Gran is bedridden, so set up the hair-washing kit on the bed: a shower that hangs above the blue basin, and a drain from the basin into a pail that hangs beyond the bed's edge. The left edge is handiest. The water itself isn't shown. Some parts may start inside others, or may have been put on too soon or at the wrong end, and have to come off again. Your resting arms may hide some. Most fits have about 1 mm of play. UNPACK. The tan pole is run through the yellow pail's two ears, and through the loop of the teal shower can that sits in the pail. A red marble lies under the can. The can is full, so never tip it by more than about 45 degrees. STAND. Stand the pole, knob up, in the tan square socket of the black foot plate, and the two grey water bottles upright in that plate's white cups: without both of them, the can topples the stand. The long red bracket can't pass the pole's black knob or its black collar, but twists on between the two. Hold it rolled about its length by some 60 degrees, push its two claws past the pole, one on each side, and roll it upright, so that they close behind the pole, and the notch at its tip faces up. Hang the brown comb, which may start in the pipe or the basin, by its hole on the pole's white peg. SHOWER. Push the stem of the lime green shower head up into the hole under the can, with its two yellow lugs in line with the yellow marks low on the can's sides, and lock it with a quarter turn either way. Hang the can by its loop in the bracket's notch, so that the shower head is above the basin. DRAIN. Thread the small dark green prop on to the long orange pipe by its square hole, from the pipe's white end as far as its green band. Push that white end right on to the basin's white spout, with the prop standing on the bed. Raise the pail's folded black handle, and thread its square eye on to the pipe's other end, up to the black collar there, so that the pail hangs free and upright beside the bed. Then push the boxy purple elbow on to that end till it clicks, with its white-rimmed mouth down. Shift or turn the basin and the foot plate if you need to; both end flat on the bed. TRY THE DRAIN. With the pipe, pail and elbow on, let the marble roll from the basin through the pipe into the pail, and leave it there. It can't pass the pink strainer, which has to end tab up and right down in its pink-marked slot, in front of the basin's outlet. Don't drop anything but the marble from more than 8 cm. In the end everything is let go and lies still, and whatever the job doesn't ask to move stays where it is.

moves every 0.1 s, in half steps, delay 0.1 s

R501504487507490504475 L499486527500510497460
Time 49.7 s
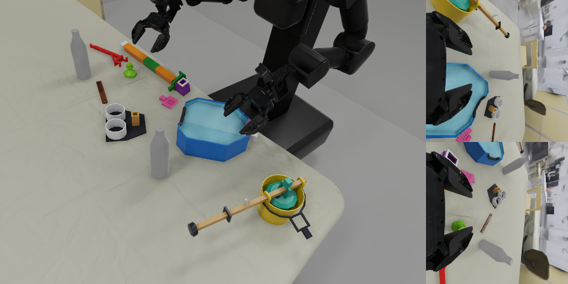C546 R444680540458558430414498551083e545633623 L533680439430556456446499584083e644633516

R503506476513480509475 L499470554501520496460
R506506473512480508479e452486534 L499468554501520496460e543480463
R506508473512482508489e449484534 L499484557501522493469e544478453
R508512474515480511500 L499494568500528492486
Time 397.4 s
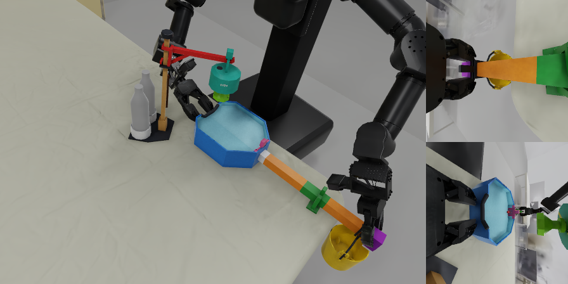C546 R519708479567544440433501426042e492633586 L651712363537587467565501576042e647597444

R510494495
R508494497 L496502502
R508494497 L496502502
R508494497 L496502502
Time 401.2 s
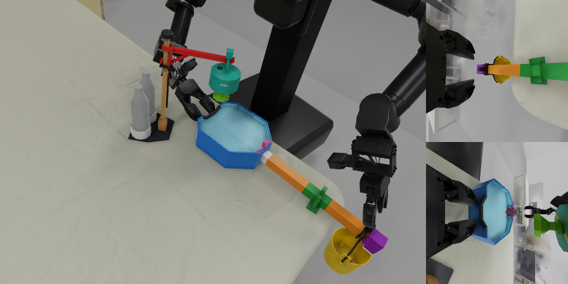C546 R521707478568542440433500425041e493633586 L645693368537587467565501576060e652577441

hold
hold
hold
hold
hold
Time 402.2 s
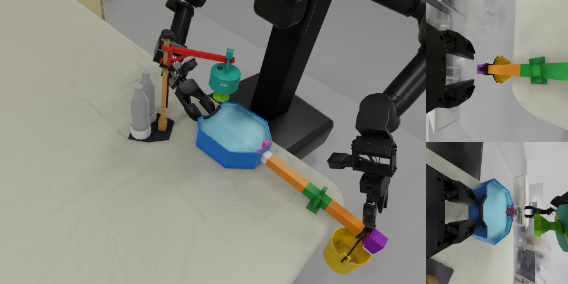C546 R521707478568542440433500425041e493633586 L645693368537587467565501576060e652577441

hold
hold
hold
hold
hold
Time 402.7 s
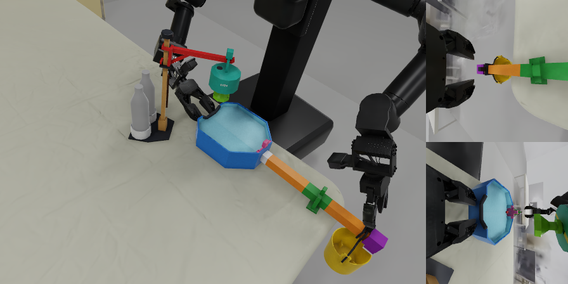C546 R521707478568542440433500425041e493633586 L645693368537587467565501576060e652577441

hold
hold
hold
hold
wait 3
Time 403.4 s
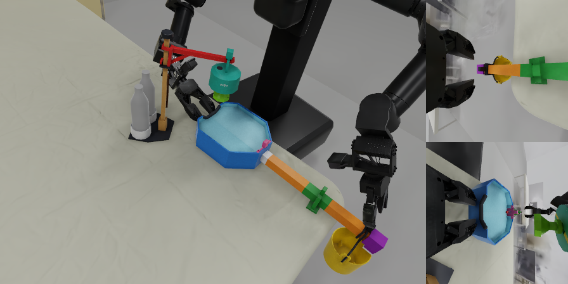C546 R521707478568542440433500425041e492633586 L645693368537587467565501576060e652576441

hold
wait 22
R488496510 L478496521504500507482
R475492523 L455494540509500511482
R470488526 L449492543510500512485
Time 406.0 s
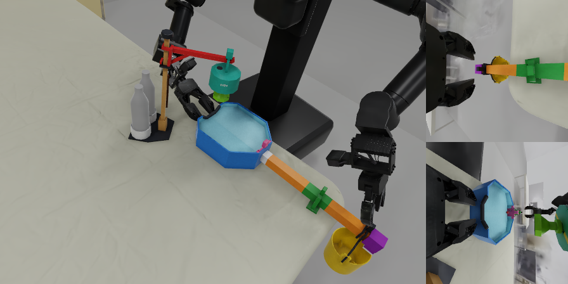C546 R519707480568543440434501425041e492632588 L642693371534589469565501576053e652575441

R481470529 L448492544510500512493
R488456533 L446488543510502512500
R491450536 L443490546512502514500
R496464521 L463494528506500508500
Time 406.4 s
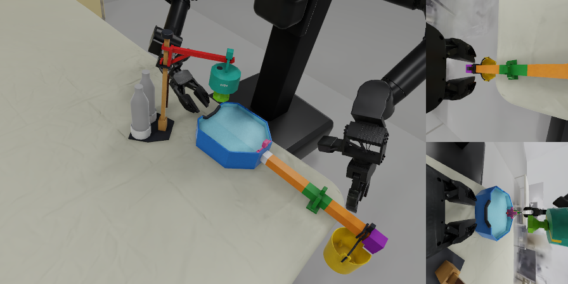C546 R514701487567543440433501426041e488629596 L632691381526594477565501576043e652569441

R497460524 L464494527506500508500
R494448536499498499500 L453492538509500511500
R487442543 L445490544510502512500
R497460524 L465494525506500508500
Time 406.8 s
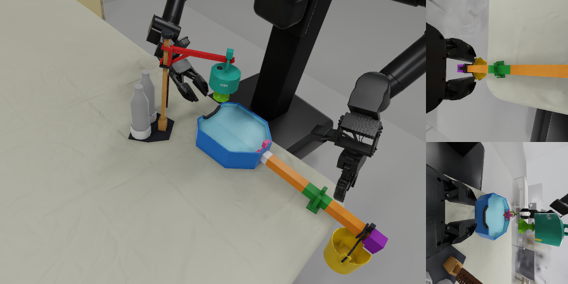C546 R512693494568543440434501425041e484624604 L623690389519597483565500576043e652566441

R504484507 L464492527507500510500
R507494498 L452490537510500512500
R501498499 L442490544512502514500
R501498499 L463494525506500508500
